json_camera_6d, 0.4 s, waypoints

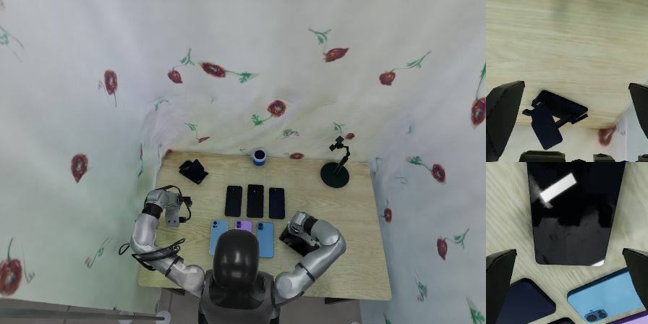R 199 289 1168, 0 47 88, -58 72 -38, 81. L -257 167 1152, -2 23 97, -100 0 -2, 81. Camera 1206, 1 -48 -87
{"right": {"position": [0.199, 0.289, 1.168], "rotation": [0.813, 0.514, -0.273, -0.582, 0.717, -0.383], "gripper": 0.081}, "left": {"position": [-0.257, 0.167, 1.152], "rotation": [0.000, 0.974, -0.226, -1.000, -0.004, -0.017], "gripper": 0.081}}

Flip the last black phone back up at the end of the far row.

{"right": {"position": [0.203, 0.298, 1.173], "rotation": [0.797, 0.527, -0.295, -0.604, 0.698, -0.384], "gripper": 0.082}, "left": {"position": [-0.257, 0.167, 1.152], "rotation": [-0.002, 0.974, -0.226, -1.000, -0.006, -0.017], "gripper": 0.082}}
